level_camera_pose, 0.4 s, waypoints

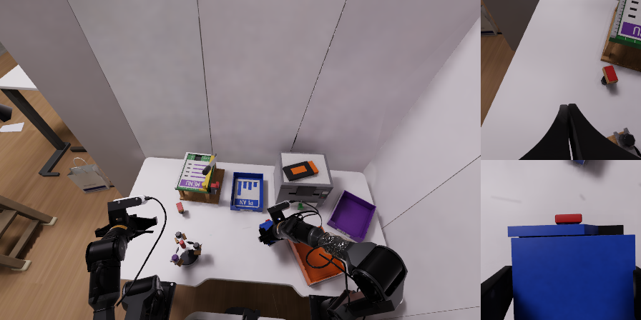R 145 888 340, -14 94 31, 91 0 41, 81. L -326 691 305, -17 71 68, 97 1 23, 0. Camera 972, 1 79 62, 100 -2 0
R536722335486594531591500541081 L418673326483571568597501523000

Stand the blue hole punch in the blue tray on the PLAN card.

R527705355480594528580499560040
